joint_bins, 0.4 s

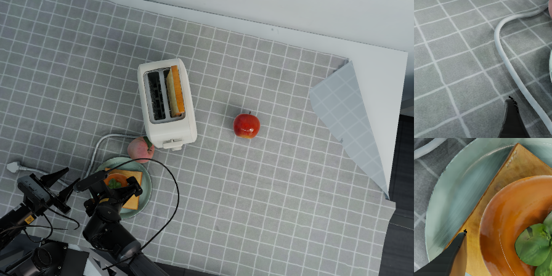R joints 65 123 -99 -9 54 28, 232 141 58, 22 19 -96, 65 -76 0, 99. L joints 47 84 -6 85 -58 -22, 241 278 62, 76 -42 -50, -48 -88 0, 39. Camera 348 -94 922, 10 2 -99, 21 -98 1

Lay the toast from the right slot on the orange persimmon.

127 111 128 126 141 129 197 127 133 128 135 124 133 165
